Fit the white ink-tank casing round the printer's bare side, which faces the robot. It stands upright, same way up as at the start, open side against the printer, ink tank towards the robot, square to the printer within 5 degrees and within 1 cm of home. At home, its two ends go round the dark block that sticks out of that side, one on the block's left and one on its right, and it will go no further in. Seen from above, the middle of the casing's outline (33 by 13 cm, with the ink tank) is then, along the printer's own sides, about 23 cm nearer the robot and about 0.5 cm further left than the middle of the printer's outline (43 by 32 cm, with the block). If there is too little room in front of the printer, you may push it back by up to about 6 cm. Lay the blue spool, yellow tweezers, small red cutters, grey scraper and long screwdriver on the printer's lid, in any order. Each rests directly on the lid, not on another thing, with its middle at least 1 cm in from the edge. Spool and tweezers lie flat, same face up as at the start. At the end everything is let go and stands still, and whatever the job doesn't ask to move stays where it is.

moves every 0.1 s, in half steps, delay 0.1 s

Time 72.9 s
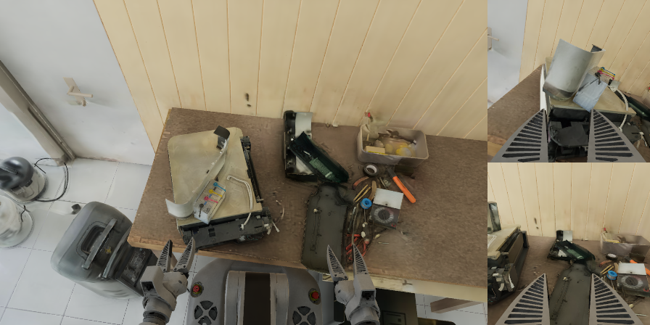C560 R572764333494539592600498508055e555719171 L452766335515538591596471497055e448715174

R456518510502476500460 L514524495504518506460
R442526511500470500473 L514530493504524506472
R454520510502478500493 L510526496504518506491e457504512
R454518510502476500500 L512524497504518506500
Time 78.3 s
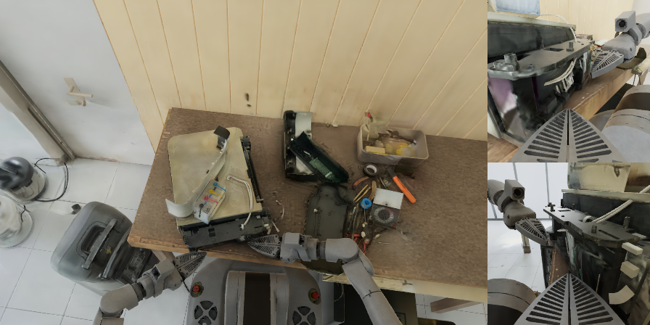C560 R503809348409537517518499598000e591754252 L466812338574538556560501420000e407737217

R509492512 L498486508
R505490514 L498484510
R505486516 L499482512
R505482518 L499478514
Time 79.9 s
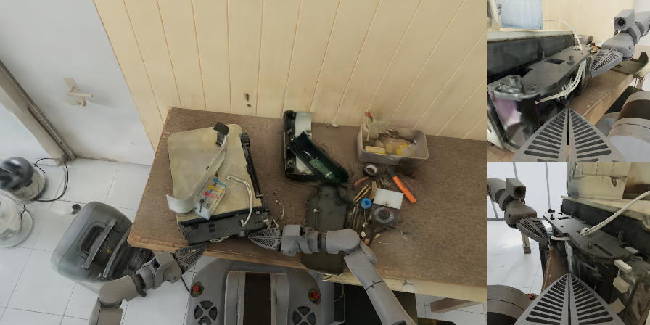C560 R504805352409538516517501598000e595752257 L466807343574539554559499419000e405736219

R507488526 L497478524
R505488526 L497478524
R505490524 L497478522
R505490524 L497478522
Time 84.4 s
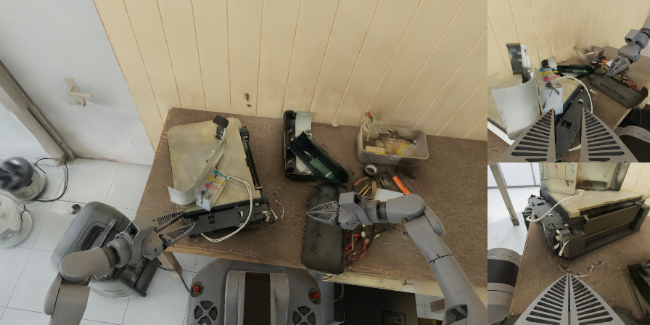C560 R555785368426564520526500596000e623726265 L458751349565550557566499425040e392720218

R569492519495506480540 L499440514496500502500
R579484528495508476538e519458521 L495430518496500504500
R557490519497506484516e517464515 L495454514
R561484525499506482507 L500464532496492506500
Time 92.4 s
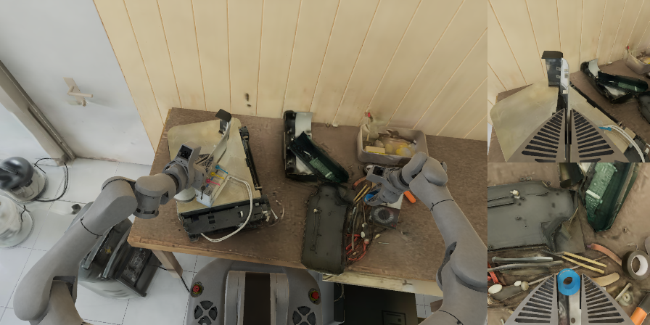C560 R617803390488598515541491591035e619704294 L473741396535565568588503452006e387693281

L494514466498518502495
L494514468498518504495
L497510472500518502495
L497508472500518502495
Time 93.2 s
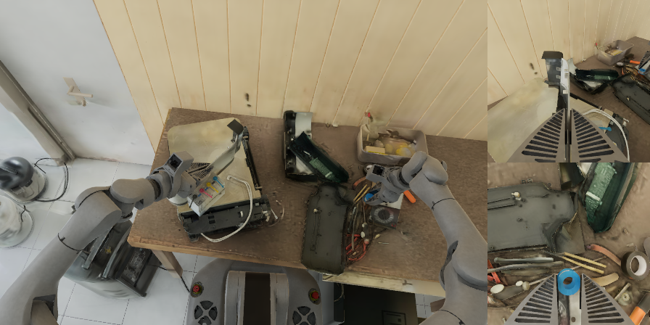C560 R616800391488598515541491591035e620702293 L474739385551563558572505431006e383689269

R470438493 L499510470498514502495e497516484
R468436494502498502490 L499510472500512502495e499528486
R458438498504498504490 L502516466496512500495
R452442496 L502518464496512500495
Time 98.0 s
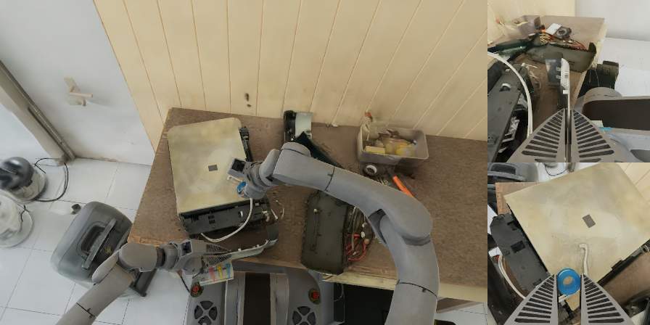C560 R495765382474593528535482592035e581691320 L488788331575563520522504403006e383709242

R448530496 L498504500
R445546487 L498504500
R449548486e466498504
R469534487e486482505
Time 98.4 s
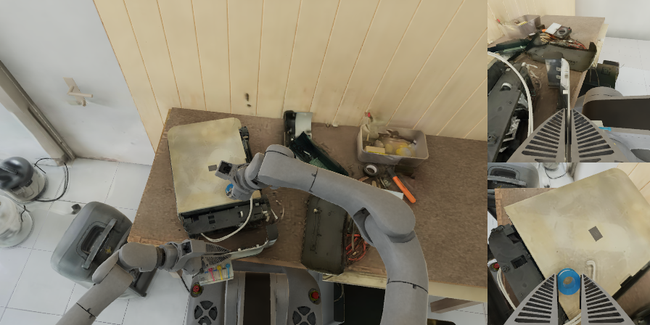C560 R486770382474592528534482592035e574692321 L488788331575563520522505403006e383709242

R486504503
R498502506
R500510500500500500518
R500506498500500500518e506466504
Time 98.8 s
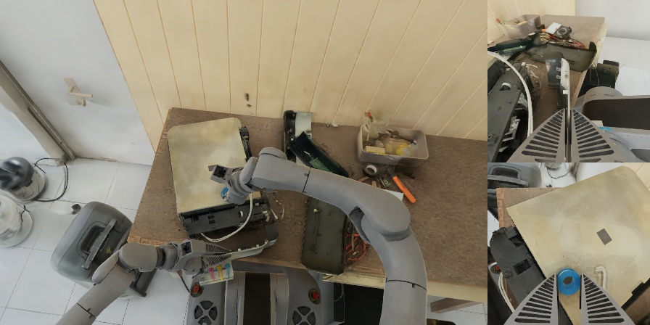C560 R483772382473592528534482592037e573690321 L488788331575563520522505403006e383709242

R502506498500500498513e508458504
R501490512
R504480502
R512478491
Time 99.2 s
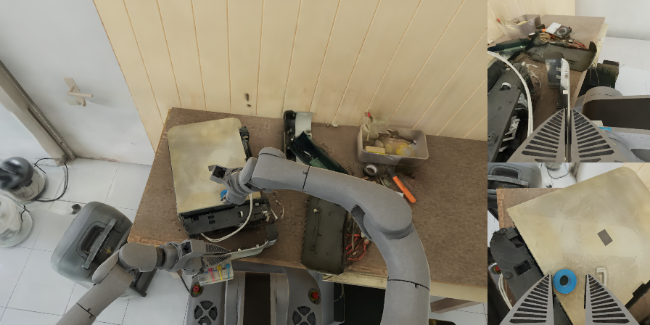C560 R483772381473592528534482592051e574685321 L488788331575563520522505403006e383709242

R514482491e516454501
R512484493e516448501
R508478502
R508480500
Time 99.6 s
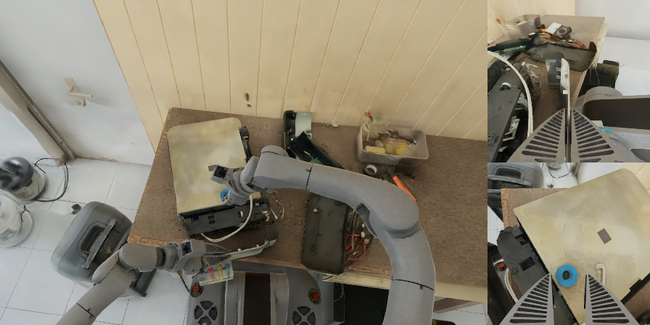C560 R484768380474592528533482593051e575680322 L488788331575563520522505403006e383709242

R510490496
R510492496e510462498
R510492496e510458498
R508486502
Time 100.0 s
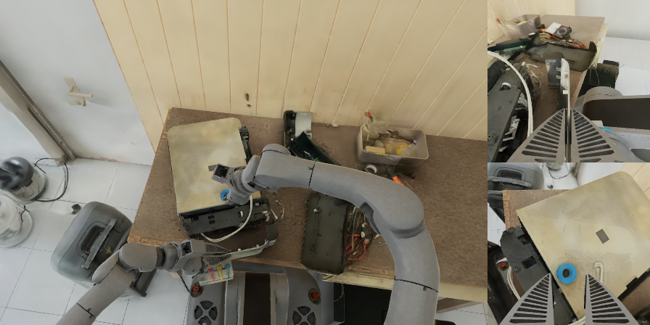C560 R485766379474592528533482592051e577677321 L488788331575563520522505403006e383709242

R506490498
R508498496
R508502498
R508504500e506478498
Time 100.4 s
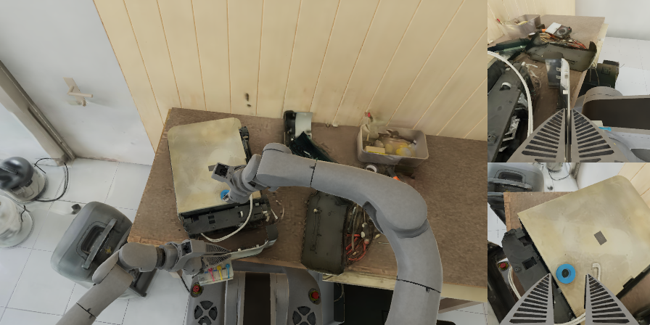C560 R485764379473592528533481593051e577674321 L488788331575563520522505403006e383709242

R508504500e506478498
R504502500
R504504498
R504504500
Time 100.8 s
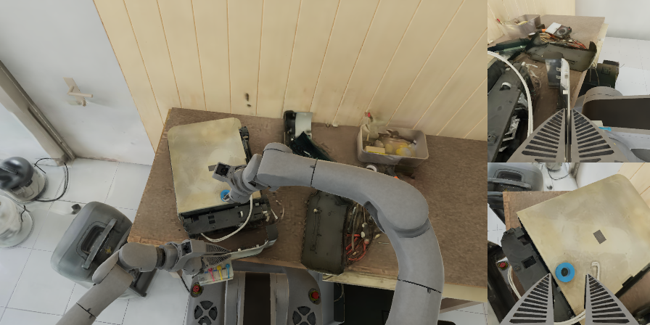C560 R486764379474592528534481592051e578672321 L488788331575563520522505403006e383709242

hold
hold
hold
hold
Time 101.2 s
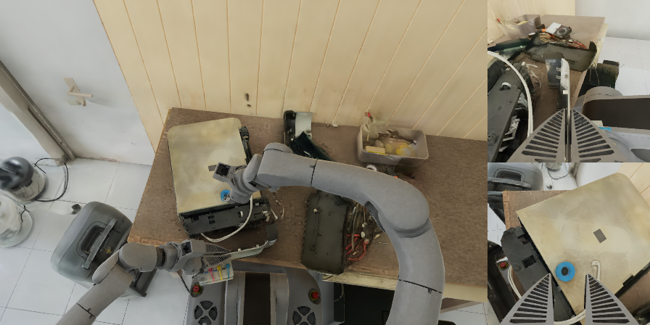C560 R486764379474592528534482592051e578671321 L488788331575563520522505403006e384709242

hold
L500500502
L498502506500498498495
L499500512
L499498512
L499494514
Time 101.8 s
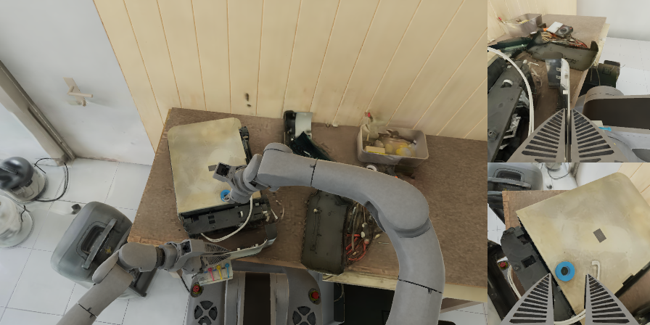C560 R486764379474592528534482592051e578671321 L487789332575563521523504403006e384710242

L500494508
L502494508
L502494508
L503494512
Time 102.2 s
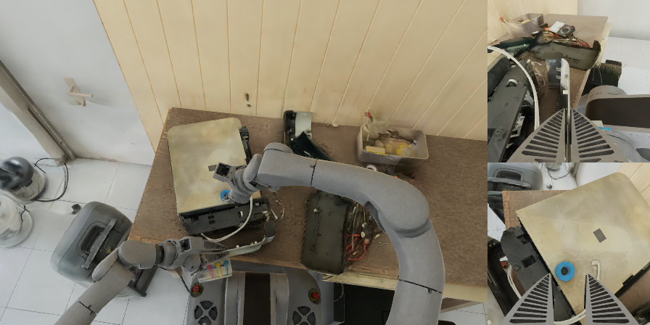C560 R486764379474592528534482592051e578671321 L486789334574563521523505403006e384710243

L502494508
L502492508
L502494508
L502494510
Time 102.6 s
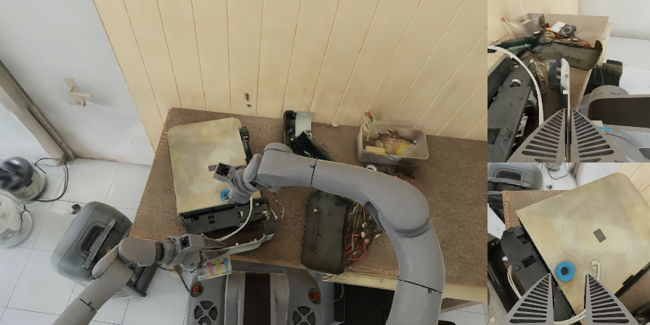C560 R486764379474592528534482592051e578671321 L486789336574563521523505403006e384710245

L502492508
L502492508
L502494508
L503494512
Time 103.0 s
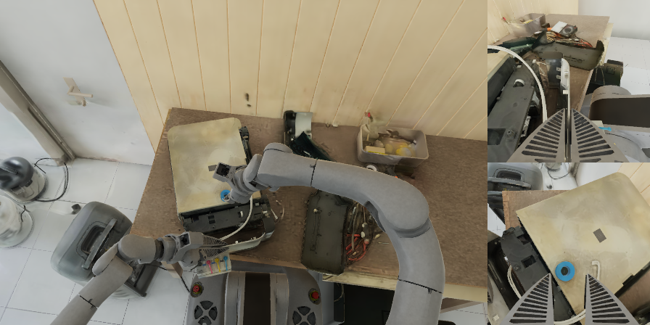C560 R486764379474592528534482592051e578671321 L485789338574563521523505403006e384710246

L502494508
L502492508
L502494508
L501494512
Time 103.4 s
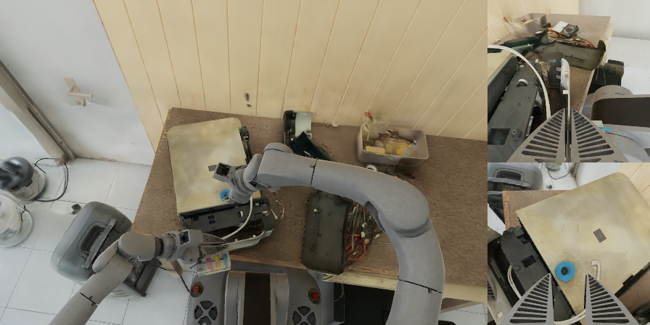C560 R486764379474592528534482592051e578671321 L485789340574563521523505403006e384711248

L502492510
L502492510
L502494508
L500494510
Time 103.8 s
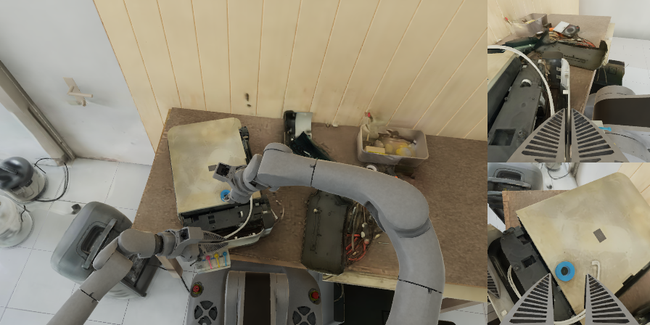C560 R486764379474592528534482592051e578671321 L485789342575563521523505403006e384711250

L502494508
L502492508
L502492510
L500492510
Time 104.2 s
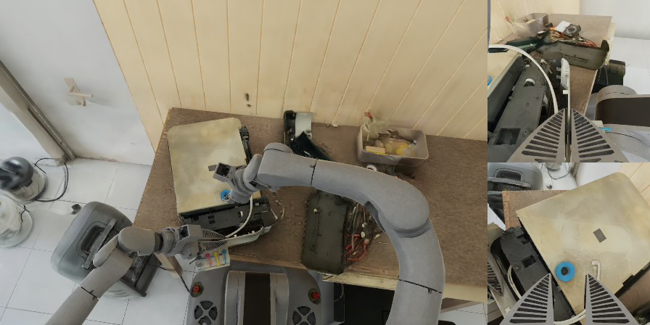C560 R486764379474592528534482592051e578671321 L484789343574563521523505403006e384711251

L502492508
L502494508
L502494510
L501492512
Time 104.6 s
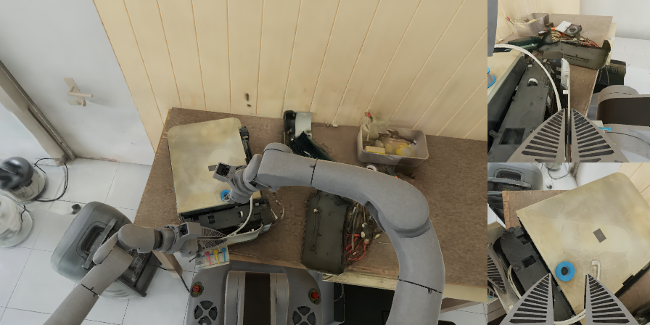C560 R486764379474592528534482592051e578671321 L484789345575563521523504403006e385711252

L502492508
L502492506
L502494506
L502494508
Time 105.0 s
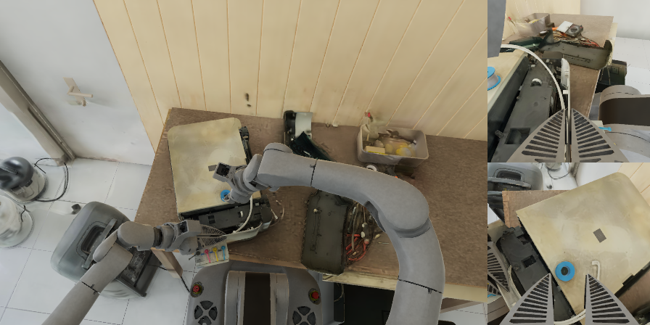C560 R486764379474592528534482592051e578671321 L483789347574563521523504403006e385712254

L502494508
L502492508
L502494508
L502494508
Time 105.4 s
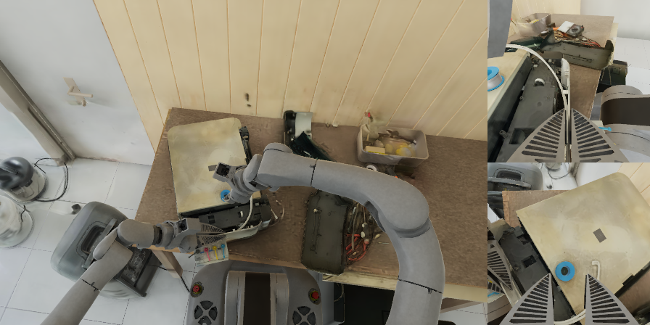C560 R486764379474592528534482592051e578671321 L483789348575563521523504403006e385712255

L502494508
L500494508
L500494510
L500494510
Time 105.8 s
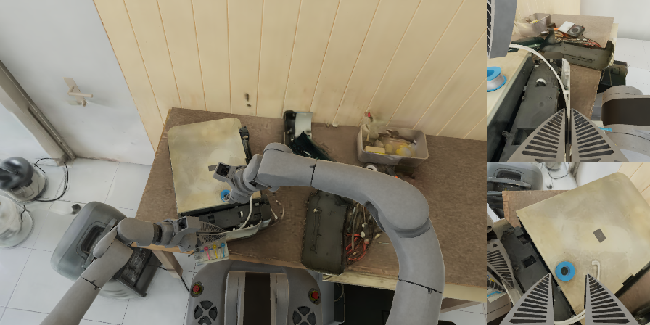C560 R486764379474592528534482592051e578671321 L483789349575563520523504403006e385712256

L500494510
L500494508
L500494508
L500496506
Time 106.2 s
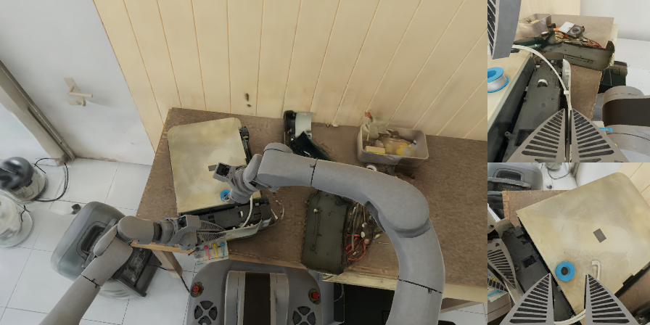C560 R486764379474592528534482592051e578671321 L483789350575563520523504403006e385712257

L500496504
L500496504
L500496504
L500496504
L500496502
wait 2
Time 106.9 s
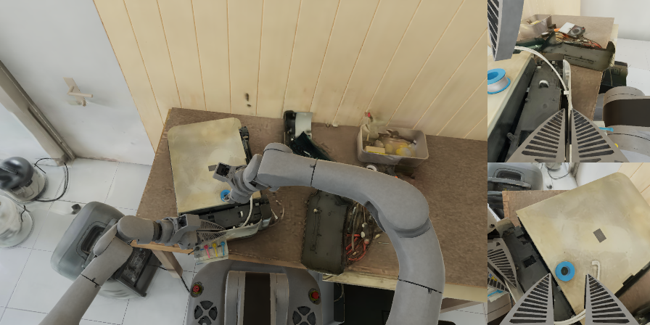C560 R486764379474592528534482592051e578671321 L483788351575563520523504403006e386713257

hold
hold
R516500503500508502477 L502504494
R534500506500516502477 L504508490
R557502511500526504490 L502508490500502500514
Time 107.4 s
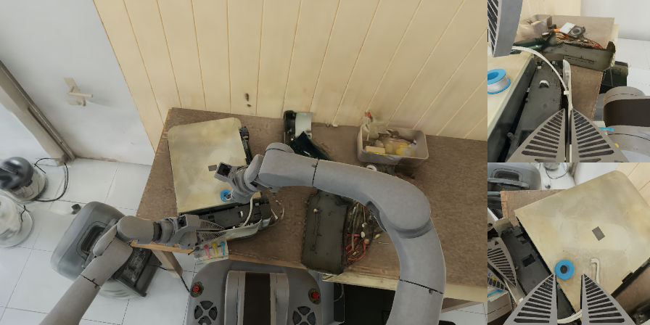C560 R488764379475592529537482591031e579672321 L483789350575563521523505403006e385712256

R569502511498534504500 L502504492498502500509
R549502510498524502500 L502504494498500500507
R549502512500522502500 L500506496
R561504511500530504500 L498506494
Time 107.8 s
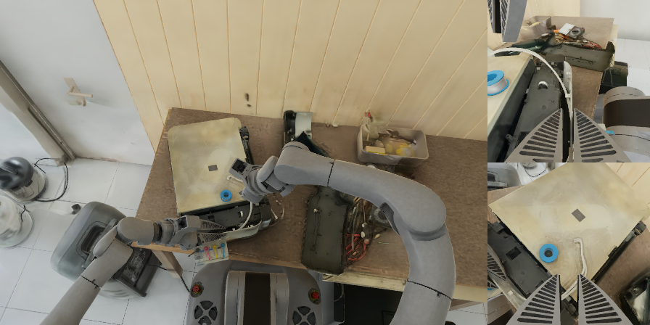C560 R499764381479592533554483583027e587673319 L483788350575562521523505403014e385712256

R553506510500524504500 L498506494
R555506509498524504500 L490486490
R566508509498530504500 L481466489
R553506510500524502500 L487476489
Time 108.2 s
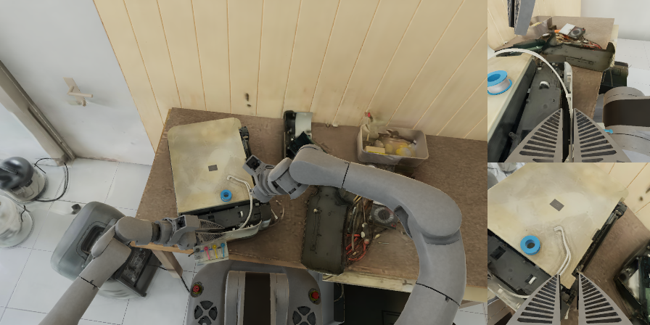C560 R510765383483592536568485571027e594674317 L482786350575562521523505403014e385711255

R553502510500524502500 L481476481
R565502511498530502500 L471458477
R555500511500524502500 L479474477
R545500512500520502500 L474484465
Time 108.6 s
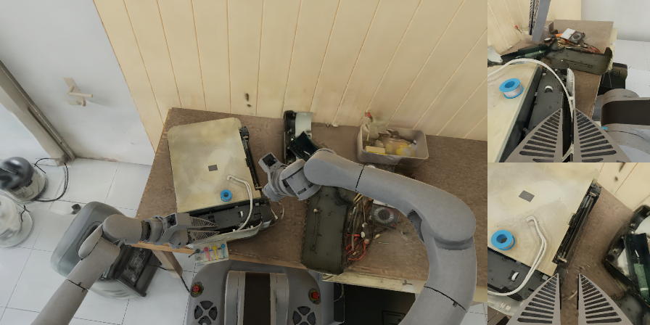C560 R521766385488592538581487558027e600675314 L477778348575562522523506403014e383707250

R551502510500522502500 L460470462
R557502511500526502500 L458472452
R555500509500526502500e525480483 L458474450
R555500511500524502500e523474483 L456474450e496472450
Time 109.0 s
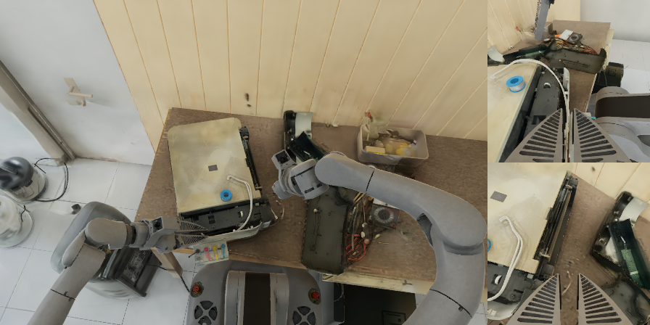C560 R531767386493592539589488544027e605675311 L468771342575563522523505403014e382704242

R551490518502524504500 L452474452e496466450
R533492510500516504500 L474490461
R546500508500520502500 L474488465
R567502511500530502500e521478481 L462472464
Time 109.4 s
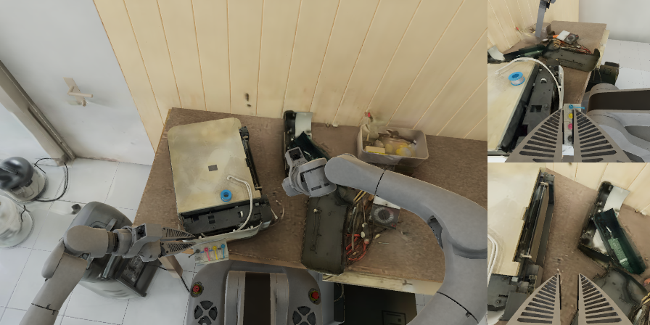C560 R540766388497592539595490531027e609672308 L460766335575563521523505403014e381699234

R555502509500524502500e515470485 L473482471e497464474
R547490518502522504500 L489498486e494456496
R559498515500528504500 L501508488
R557504509500524502500 L502504494
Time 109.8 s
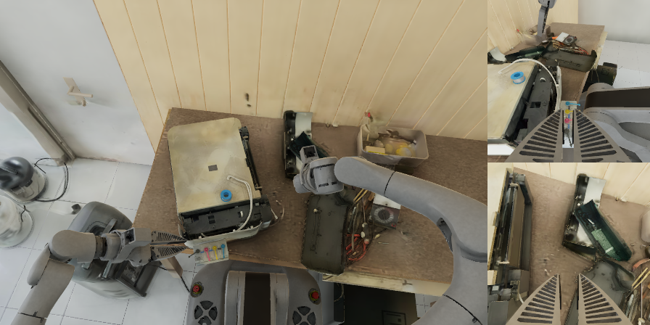C560 R551767390502592539599492514027e612669305 L455763331575563521523505403014e381695229

R557506509500524502500e511480487
R566512509498530502500e509476488 Le494470508
R553496520502524502500 Le494464510
R553500516502524502500 L502508494
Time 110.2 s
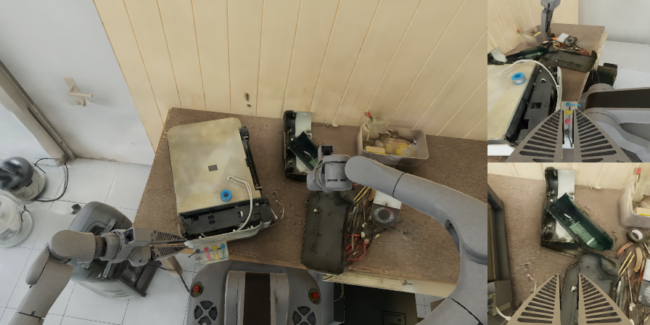C560 R564769392508593537600494495027e615667303 L455762331575563521523505403014e380692230

R569512511500528504500
R562514509500526502500e508488490 L500496502
R564520505498524502500e504488494
R561506517500524504500 Le496472510
